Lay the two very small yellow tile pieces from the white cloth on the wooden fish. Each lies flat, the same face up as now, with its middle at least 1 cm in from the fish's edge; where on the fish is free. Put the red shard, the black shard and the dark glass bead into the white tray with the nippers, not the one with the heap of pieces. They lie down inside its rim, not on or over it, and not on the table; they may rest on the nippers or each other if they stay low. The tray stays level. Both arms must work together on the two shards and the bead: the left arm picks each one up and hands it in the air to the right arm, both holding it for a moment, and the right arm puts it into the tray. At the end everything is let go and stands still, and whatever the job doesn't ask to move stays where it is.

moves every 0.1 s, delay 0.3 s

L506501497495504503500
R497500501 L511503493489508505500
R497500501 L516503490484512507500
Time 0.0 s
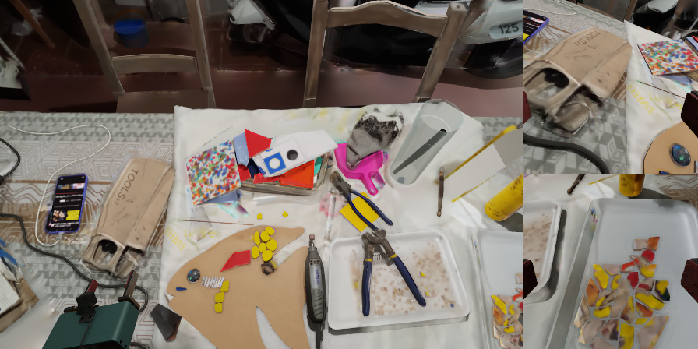C560 R632683272502561579600500498086e640665147 L422684291501540592595471512086e429672154

L520502488481514509500
L520502488481514510500
L521502489481515510500
L521501489481515510500
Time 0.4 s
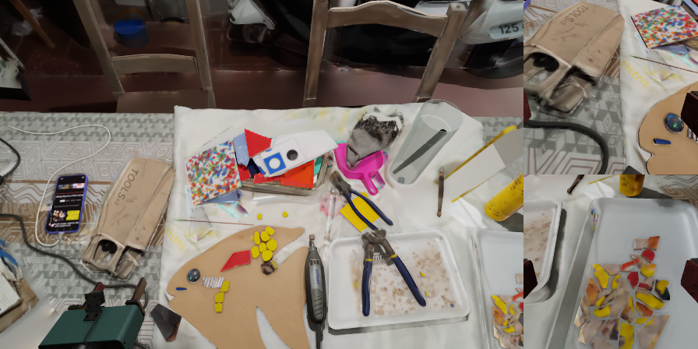C560 R632683272502561579600500498086e640665147 L429686287509560580599483501086e419675166

L520501489481515510500
L519504489482515510500
L519505489482514510500
L517509490481514510500
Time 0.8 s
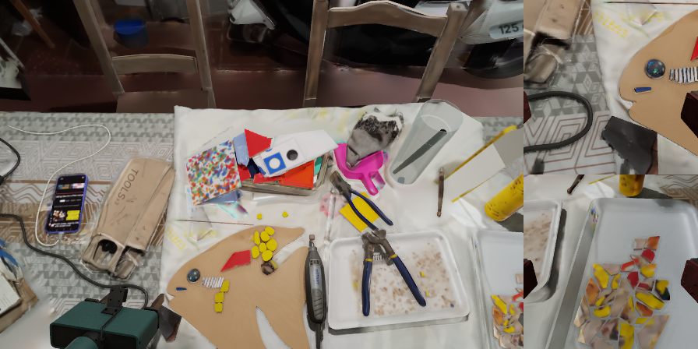C560 R632683272502561579600500498086e640665147 L438687282515582556598495481086e411678190

L515513492481514509500
L509515494481515510500
L504515496481515510500
L500512498484512508500
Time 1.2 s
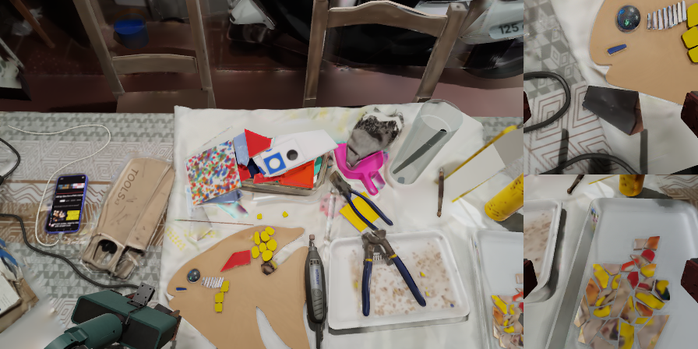C560 R632683272502561579600500498086e640665147 L444691278511594531593501463086e411676211

L499508499487509507500
L499505499493504504500
hold
L499501498
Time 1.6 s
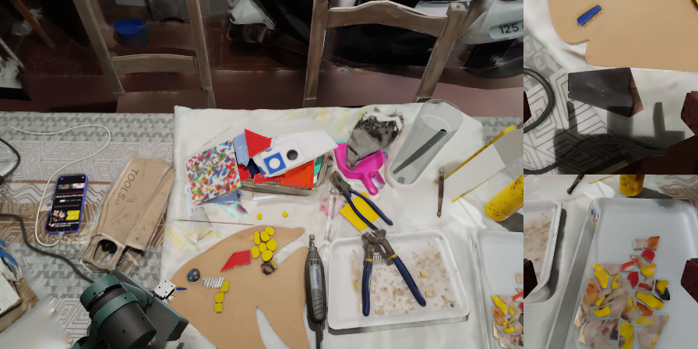C560 R632683272502561579600500498086e640665147 L446697277502600504583501444086e414672225

L499501498
hold
L499506499
L498512499
L498516498
L498519498
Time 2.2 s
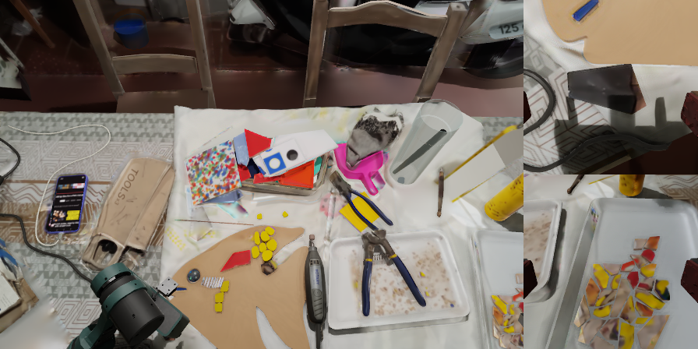C560 R632683272502561579600500498086e640665147 L446698277500600501582500442086e415671227

L498520499
L498519499
L499516499
L499514499
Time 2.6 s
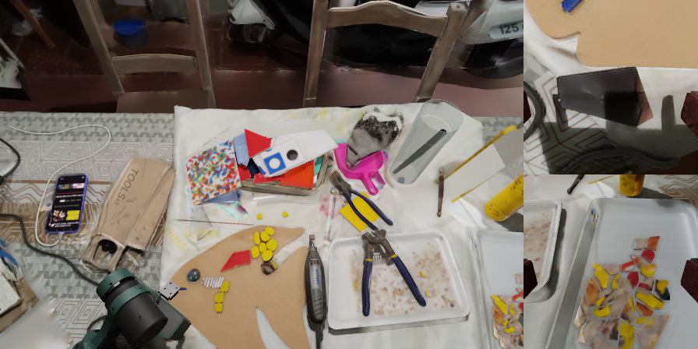C560 R632683272502561579600500498086e640665147 L446704276500600501582500442086e413672224

L499511499
L500508499
L500506499499500500500
L500504499
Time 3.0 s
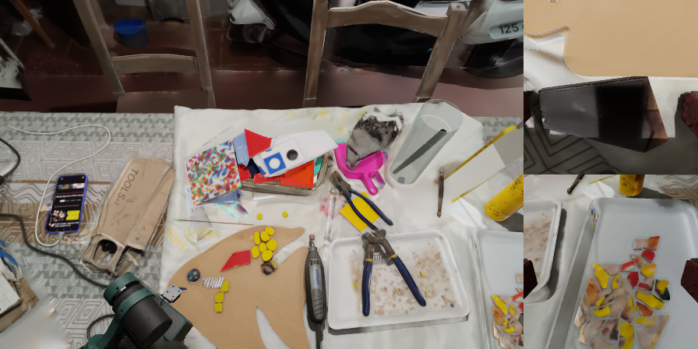C560 R632683272502561579600500498086e640665147 L445711276500600501582500442086e411673221

hold
hold
hold
hold
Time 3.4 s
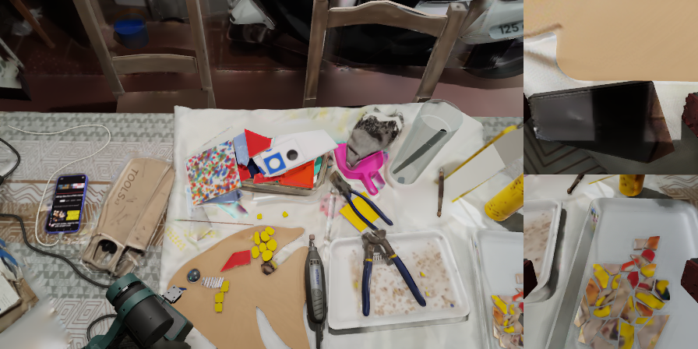C560 R632683272502561579600500498086e640665147 L445713276500600500582500442086e411673220

R494500501498499505469 L499500500500500500460
R488499502495499510469 L500500500500500500460
R478498504493498513483e530506529 L500499498500500501460
R470499506492497516495e532506535 L500498498500500500460
R464498508492497516500 L500499499499500500460
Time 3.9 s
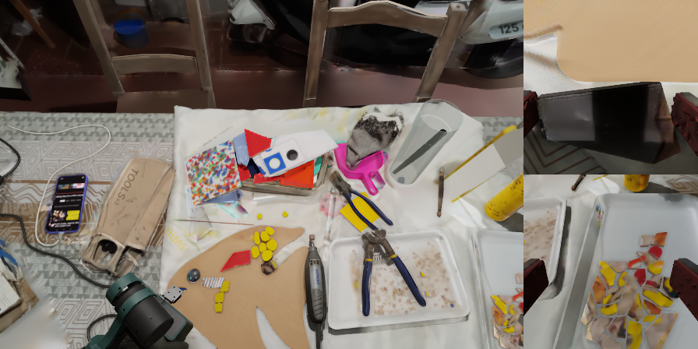C560 R630683272497563577600505499066e641666150 L445713276500600500582500442073e411673220

R459497509492498517500
R457497509493497517500 L500496500
R457497508493497516500e491511534 L500491500
R456497508492497517500e488510533 L500482500501502494490
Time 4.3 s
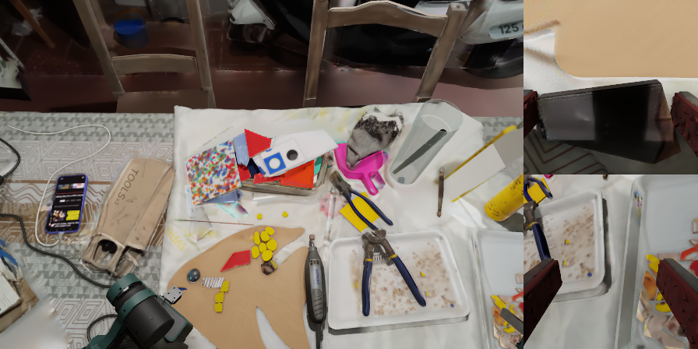C560 R617682275480569569596529499056e648670164 L445712276500600500581500442073e411673220

R458497509492497517500 L501475500502504487490
R457496509492498517500 L508465502502505482490
R457496508492498517500 L515457503502507479490
R456497508492497517500 L530460508503507477490
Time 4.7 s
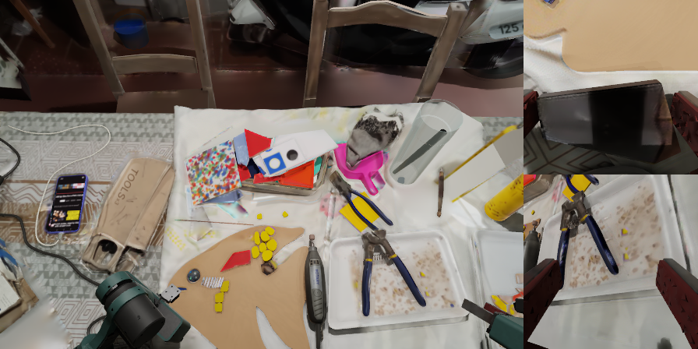C560 R595682279456568558583555498055e642676179 L446705276509600501579493439073e411673222

R457497509491497517500 L543468511503507477490
R457496508491497517500 L550477512502507478490
R456496508492498517500 L554483514502507478490
R457496508492498517500 L555486514502507477490
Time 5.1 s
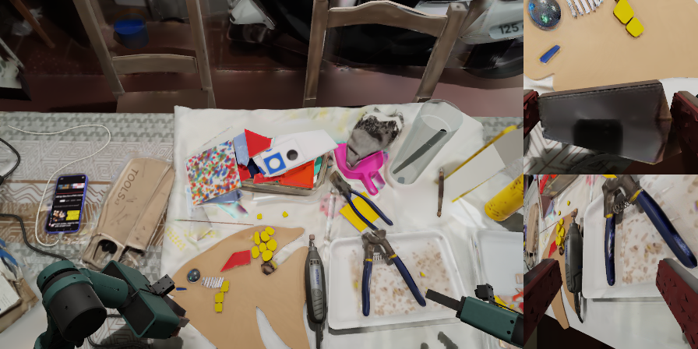C560 R579681282440563549569572493055e634678187 L455691278537593501568474432072e413672223

R457496508492497518500 L555486513502507477490
R457496509492497518500 L555485513502507477490
R457497508491498517500 L555485513502506478490
R457497508491498517500 L551486511502506478490
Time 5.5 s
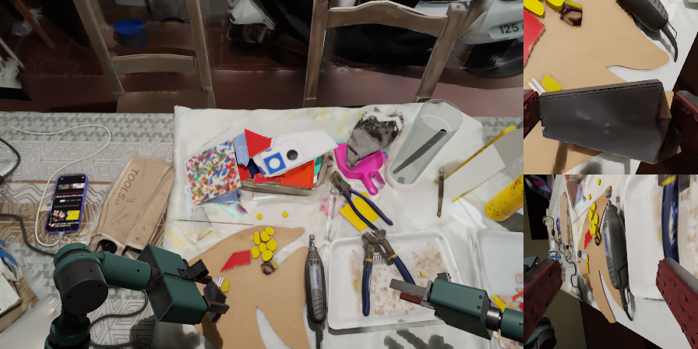C560 R560680285423551539549586485055e625679194 L478683284566575498548456424072e422672226

R457496508492497517500 L547487510502507478490
R463497507492497517500 L538489509502507478490
R467497506492498517500 L533489508502507477490
R475498505491498517500 L525492506502507477490
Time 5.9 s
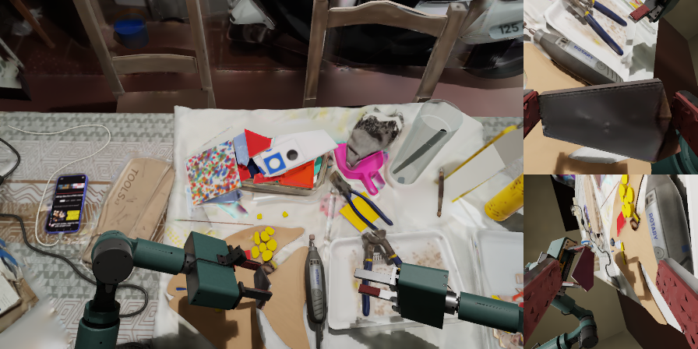C560 R542679289411534531526593475055e615678198 L501678289587549492523447418072e432671228

R481497504491497518500 L519493504502507477490
R487497503493498515500 L512494503501505482490
R491498503494499512500 L508494503501504485490
R495499501497499506500 L504497502501503492490
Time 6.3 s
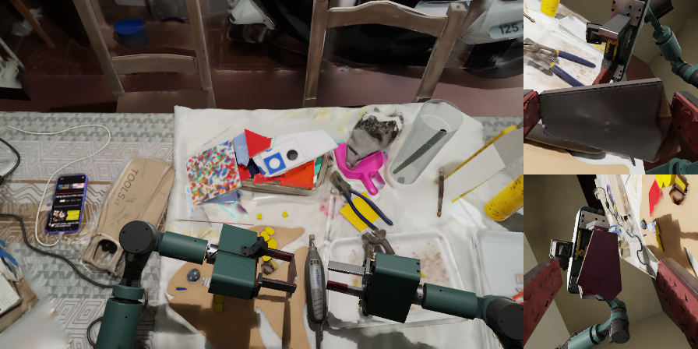C560 R529678291404513524503593463055e607677201 L514674292597518483495448415072e438668231

L501498501
hold
hold
hold
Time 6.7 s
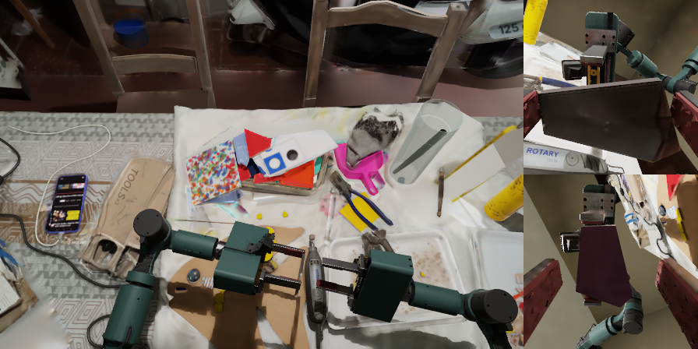C560 R526678292402501522491590457055e605676204 L517673293598501478482451415072e439665236

R494498502
R487496504501500500500
R484495505
R484496505501500500500
R486497504502500500500
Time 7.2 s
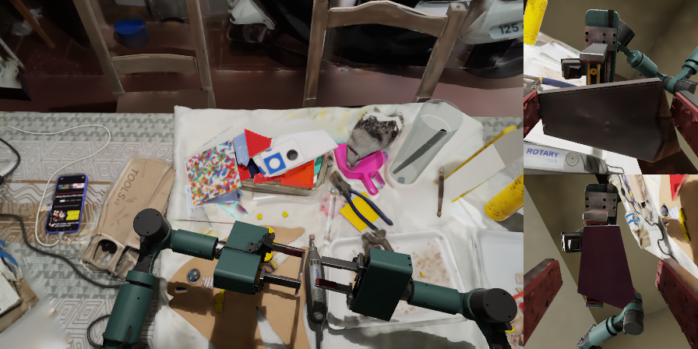C560 R524676293402501522491590457055e604676204 L517673293598501478482451415072e439665236

R488499502
R491500502501501500500
R493500502
R496500500
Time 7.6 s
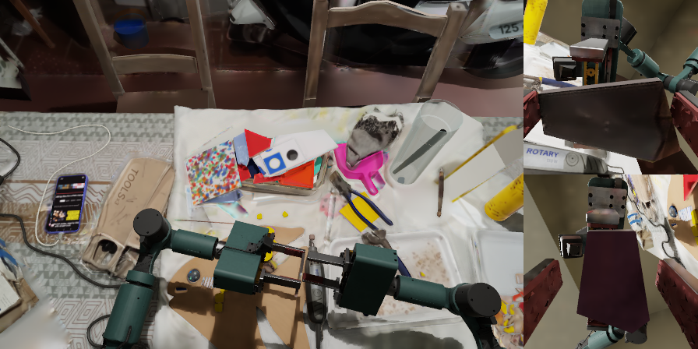C560 R518675295402500522491591459055e601675206 L517673293598501478482451415072e439665236

R500500500
hold
hold
R500500500501500500460
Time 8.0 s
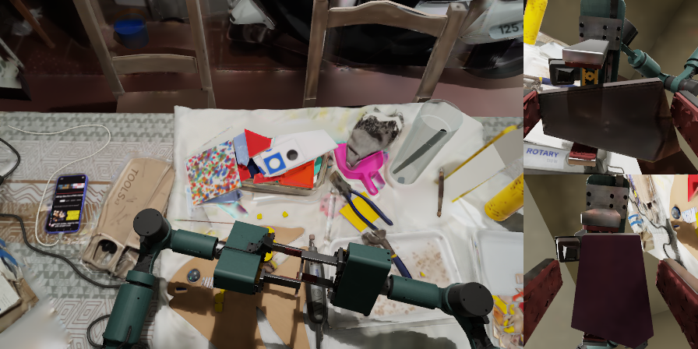C560 R516675295403500523491591460055e599674207 L517673293598501478482451415072e439665236

R500500500501500500460
R500500500500500500460
R500500500500500500460
R500500500500500500460
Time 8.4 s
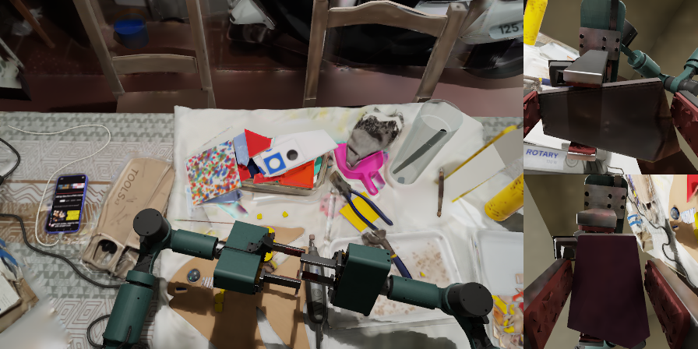C560 R516675295403500523491591461041e599674207 L517672293598501478481451415073e439665236

R500500500500500500460
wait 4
L500500500500500500514
L500500500500500500510
L496500501500500500506
